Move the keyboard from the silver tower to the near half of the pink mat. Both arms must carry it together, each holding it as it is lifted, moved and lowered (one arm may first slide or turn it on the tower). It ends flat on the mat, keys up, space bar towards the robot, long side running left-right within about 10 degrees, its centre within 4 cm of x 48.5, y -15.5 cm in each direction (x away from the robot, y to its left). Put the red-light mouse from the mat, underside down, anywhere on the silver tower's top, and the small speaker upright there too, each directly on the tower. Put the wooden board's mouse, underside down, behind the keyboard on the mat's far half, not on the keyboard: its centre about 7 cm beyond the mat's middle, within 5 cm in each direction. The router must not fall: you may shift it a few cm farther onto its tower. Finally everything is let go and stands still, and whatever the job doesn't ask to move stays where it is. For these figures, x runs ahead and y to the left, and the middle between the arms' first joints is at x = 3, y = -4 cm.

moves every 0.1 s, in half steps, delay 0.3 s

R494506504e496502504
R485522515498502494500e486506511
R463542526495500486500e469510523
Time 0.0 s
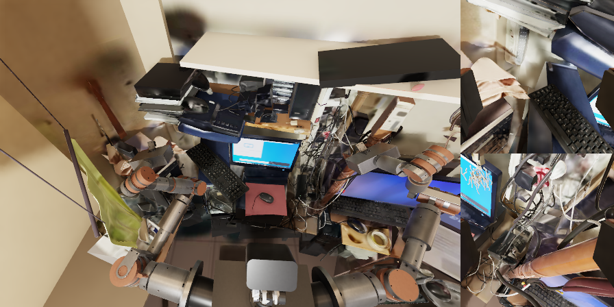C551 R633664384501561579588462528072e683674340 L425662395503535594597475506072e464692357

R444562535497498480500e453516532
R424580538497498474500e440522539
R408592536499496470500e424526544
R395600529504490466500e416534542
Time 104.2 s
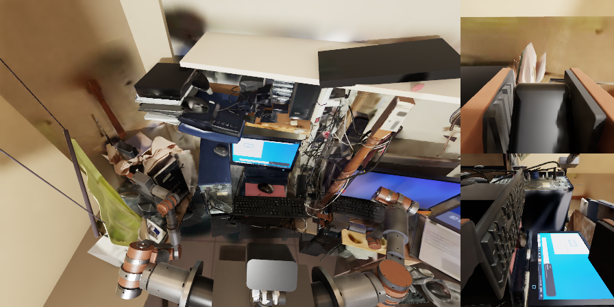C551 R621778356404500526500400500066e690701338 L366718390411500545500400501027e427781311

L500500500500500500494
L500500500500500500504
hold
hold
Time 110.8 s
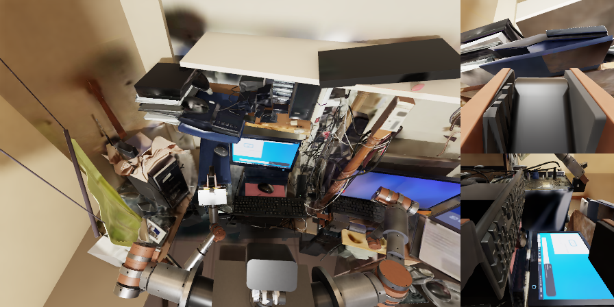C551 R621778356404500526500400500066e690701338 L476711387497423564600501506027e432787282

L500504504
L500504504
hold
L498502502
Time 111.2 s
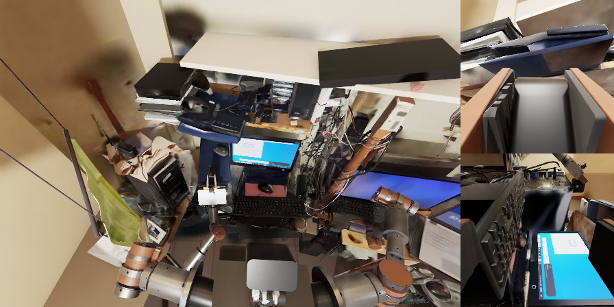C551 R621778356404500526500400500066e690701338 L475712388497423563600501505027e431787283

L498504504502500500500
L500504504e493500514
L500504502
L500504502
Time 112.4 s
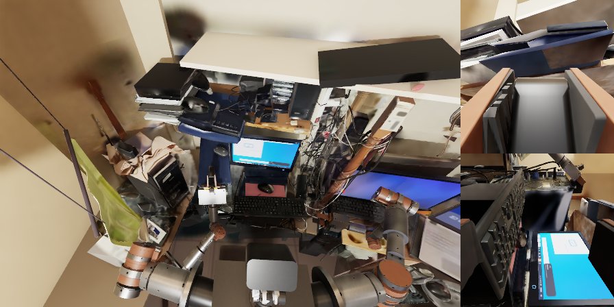C551 R621778356404500526500400500066e690701338 L475714389497422562600500505027e429788285

L500504502
L500504500
L500504500
L500504500
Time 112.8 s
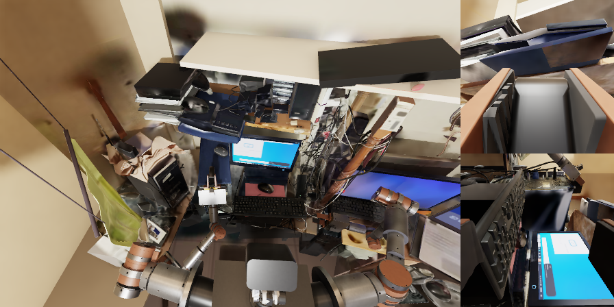C551 R621778356404500526500400500066e690701338 L475715389497422562600500505027e429788285

L500504500
L500506500
L500506500
L500500500
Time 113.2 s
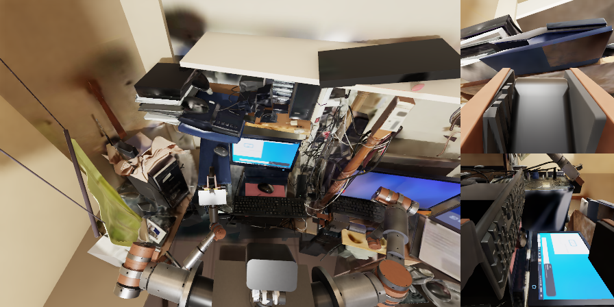C551 R621778356404500526500400500066e690701338 L475716389497422562600500505027e429788285

L500500500
hold
hold
L500500500500500500540
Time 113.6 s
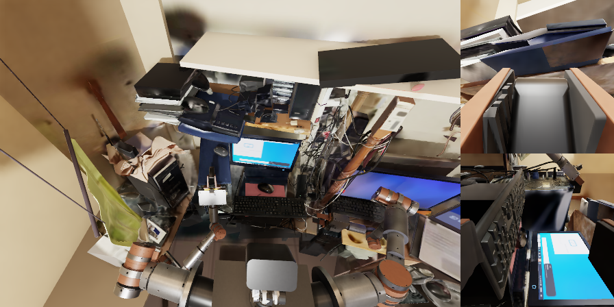C551 R621778356404500526500400500066e690701338 L475716389497422562600500505027e428788286

L500500500500500500540
L500500500500500500526
L500500500500500500506
hold
hold
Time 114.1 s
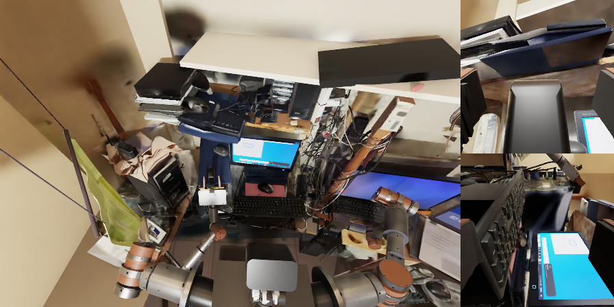C551 R621778356404500526500400500066e690701338 L475716389497422562600500505069e428788286

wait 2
L498480468
L497458438
L484462455496488498500
L471470477490476496500
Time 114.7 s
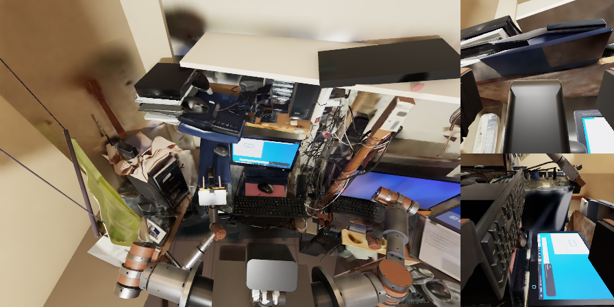C551 R621778356404500526500400500066e690701338 L475715387497422562600501505072e429788284

L465472490488474497500
L462474494488474497500
L460472494490472496500e545486482
L460472494490472494500e542486492
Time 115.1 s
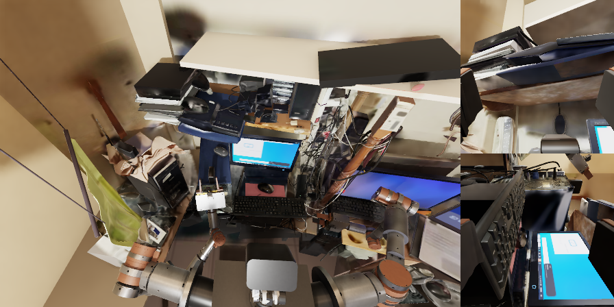C551 R621778356404500526500400500066e690701338 L471707379489425565599501517072e435787273

L478484497494486496500
L496496500
L500500502
hold
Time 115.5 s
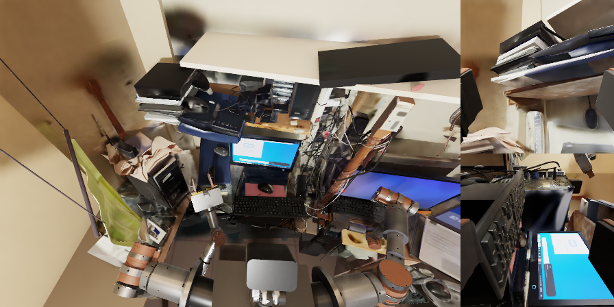C551 R621778356404500526500400500066e690701338 L463702378475430567593501536072e445784269

hold
hold
hold
hold
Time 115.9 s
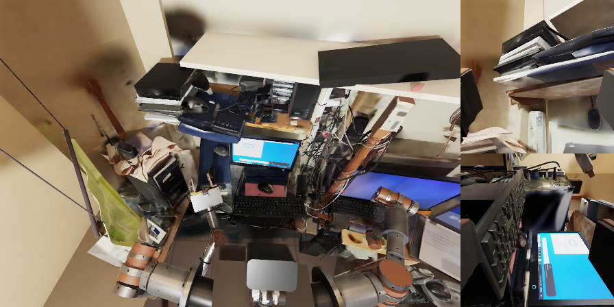C551 R621778356404500526500400500066e690701338 L463701378474430567593500536072e446783268

hold
hold
hold
hold
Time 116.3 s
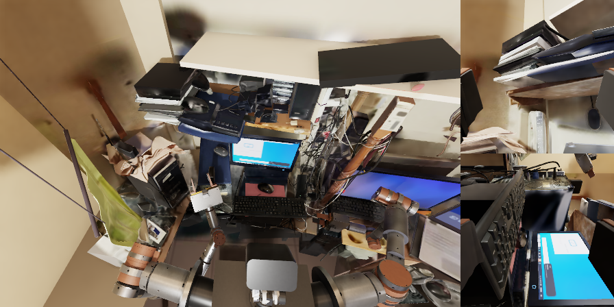C551 R621778356404500526500400500066e690701338 L463701378474430567593500536072e446783268

hold
hold
hold
hold
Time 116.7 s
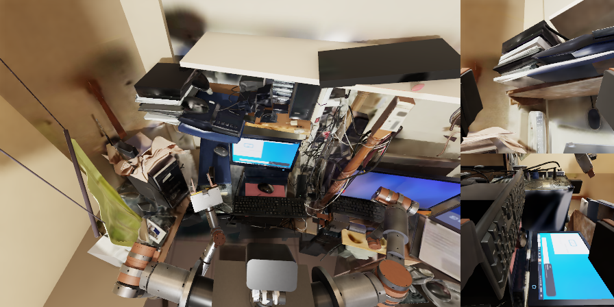C551 R621778356404500526500400500066e690701338 L463701378474430567593500536072e446783268

done
